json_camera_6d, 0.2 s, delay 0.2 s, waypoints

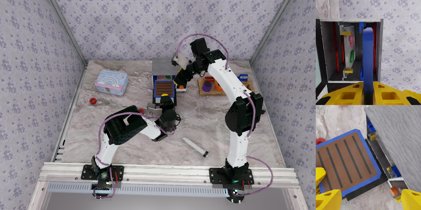R 102 -147 895, -55 17 82, 46 -76 47, 60. L 35 -46 931, -14 -84 52, -4 -52 -85, 7. Camera 906, -2 -53 -85
{"right": {"position": [0.102, -0.147, 0.895], "rotation": [-0.699, -0.630, -0.338, 0.457, -0.757, 0.467], "gripper": 0.060}, "left": {"position": [0.035, -0.046, 0.931], "rotation": [-0.990, 0.139, -0.034, -0.043, -0.517, -0.855], "gripper": 0.007}}

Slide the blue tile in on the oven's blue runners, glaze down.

{"right": {"position": [0.102, -0.146, 0.895], "rotation": [-0.699, -0.627, -0.344, 0.456, -0.761, 0.461], "gripper": 0.060}, "left": {"position": [0.033, -0.050, 0.938], "rotation": [-0.986, 0.162, -0.047, -0.043, -0.510, -0.859], "gripper": 0.000}}
